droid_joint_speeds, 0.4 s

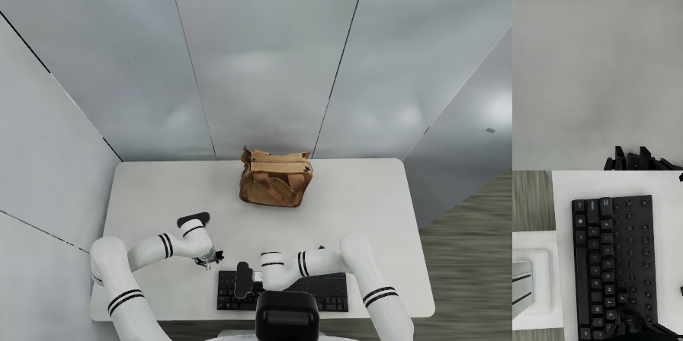R joints 87 113 -156 -75 -104 -69 -175, 219 21 50, 0 -1 -100, 100 -1 0, 13. L joints -54 -73 153 92 103 64 105, 291 218 70, -1 -1 -100, 26 -97 1, 25. Camera 67 53 1246, 43 2 -90, 2 -100 -1

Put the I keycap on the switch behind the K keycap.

[0.01, 0.01, 0.01, 0.02, 0.01, 0.00, -0.03, 1.00, 0.00, 0.01, 0.00, 0.00, 0.01, 0.00, 0.00, 0.58]
